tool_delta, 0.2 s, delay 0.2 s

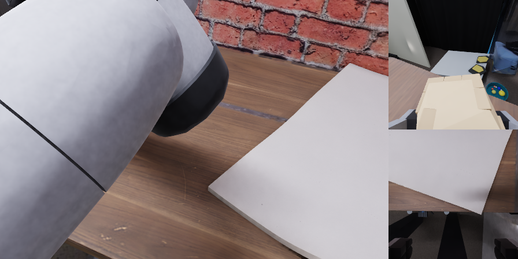R 379 245 110, 1 100 -3, 92 -3 -39, 78. L -353 491 684, -70 72 -3, -1 4 100, 60. Camera 546, 0 66 76, 100 0 0

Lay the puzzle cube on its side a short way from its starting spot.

L494503509501517494496
